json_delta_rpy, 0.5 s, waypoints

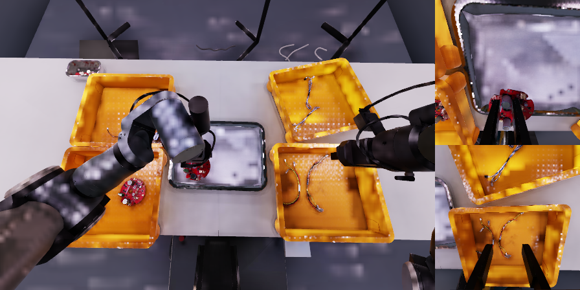R 256 -358 148, 11 3 -99, -3 -100 -4, 45. L 261 85 83, -1 0 -100, 3 -100 0, 16. Camera 147 3 602, 29 1 -96, 2 -100 0

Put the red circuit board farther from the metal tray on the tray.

{"left": {"position": {"x": 36.1, "y": -90.1, "z": -45.8}, "rotation": {"roll": 0.1, "pitch": -0.3, "yaw": -0.5}, "grip": 0.00}}
